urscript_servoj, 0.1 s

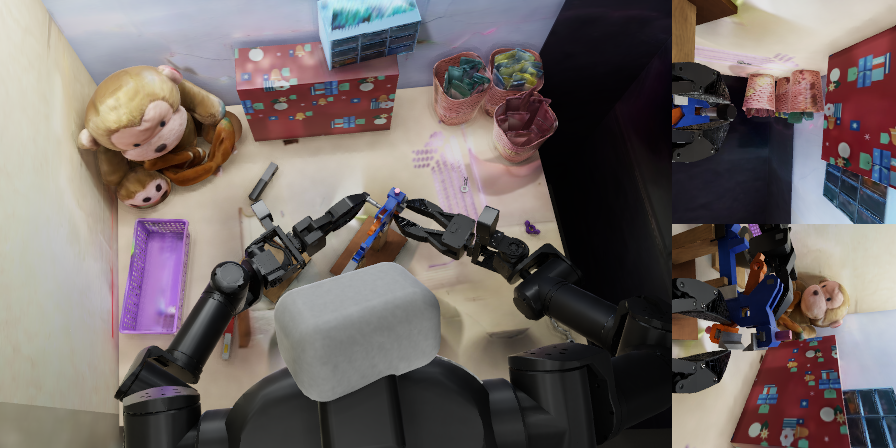R joints -22 -55 66 -81 -54 -32 23, 454 -154 121, 60 78 -19, 78 -62 -9, 31. L joints -18 22 -38 -74 107 30 -19, 478 -68 147, 52 -86 0, 1 0 100, 20. Camera 6 15 1266, 35 -2 -93, -10 -99 -2
servoj([-0.3761, -0.9617, 1.1525, -1.4128, -0.9481, -0.5564, 0.3968]) # right
rq_move(168) # right
servoj([-0.3124, 0.3808, -0.6583, -1.2870, 1.8747, 0.5254, -0.3322]) # left
rq_move(198) # left

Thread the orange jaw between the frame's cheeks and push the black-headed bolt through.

rq_move(170) # right
servoj([-0.3054, 0.3783, -0.6625, -1.2958, 1.8741, 0.5235, -0.3295]) # left
rq_move(255) # left
